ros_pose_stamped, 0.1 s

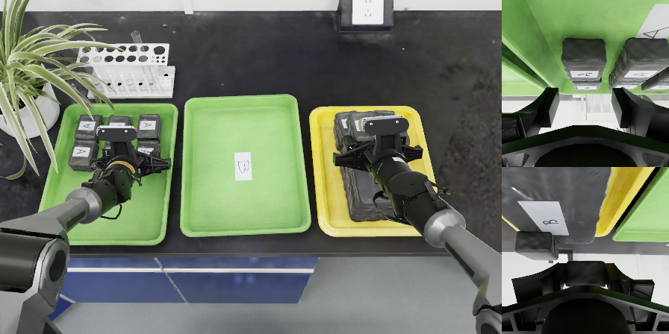R 432 -211 170, 82 10 -56, -11 99 0, 53. L 450 268 76, 75 1 -66, -1 100 0, 62. Camera -25 6 896, 48 1 -88, 2 -100 -1
right_pose: {position: {x: 0.4320, y: -0.2109, z: 0.1699}, orientation: {x: -0.049, y: 0.882, z: 0.028, w: 0.467}}
right_gripper: {position: 0.0527}
left_pose: {position: {x: 0.4505, y: 0.2684, z: 0.0763}, orientation: {x: -0.003, y: 0.912, z: 0.002, w: 0.410}}
left_gripper: {position: 0.0624}

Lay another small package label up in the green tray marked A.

right_pose: {position: {x: 0.4311, y: -0.2072, z: 0.1698}, orientation: {x: -0.073, y: 0.880, z: 0.012, w: 0.469}}
right_gripper: {position: 0.0114}
left_pose: {position: {x: 0.4484, y: 0.2646, z: 0.0770}, orientation: {x: 0.023, y: 0.909, z: 0.014, w: 0.416}}
left_gripper: {position: 0.0622}
